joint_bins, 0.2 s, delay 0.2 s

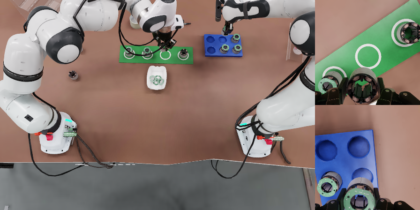R joints -1 19 15 -120 -12 136 -63, 560 -396 111, -1 -5 -100, 100 -7 0, 46. L joints -43 39 -13 -88 10 125 -25, 438 -29 113, 1 0 -100, -55 -83 -1, 46. Camera -238 3 1142, 31 -1 -95, 2 -100 1

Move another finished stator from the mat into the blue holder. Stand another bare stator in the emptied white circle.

129 132 127 128 126 132 131 18 128 131 128 128 129 132 128 17
